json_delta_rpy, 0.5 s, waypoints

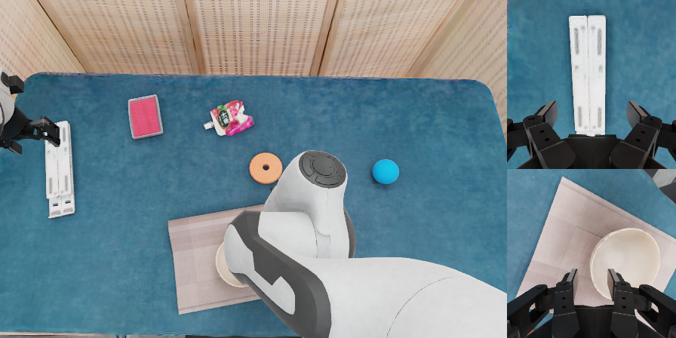R 382 -24 98, -15 19 -97, -60 76 24, 36. L 558 528 118, 1 0 -100, 29 -96 0, 79. Camera 246 -2 866, 37 2 -93, 8 -100 1

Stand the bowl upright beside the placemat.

{"right": {"position": {"x": -5.5, "y": 7.4, "z": -40.6}, "grip": 0.43}, "left": {"position": {"x": 0.3, "y": 0.1, "z": -1.2}, "rotation": {"roll": -0.1, "pitch": 0.1, "yaw": 0.0}}}
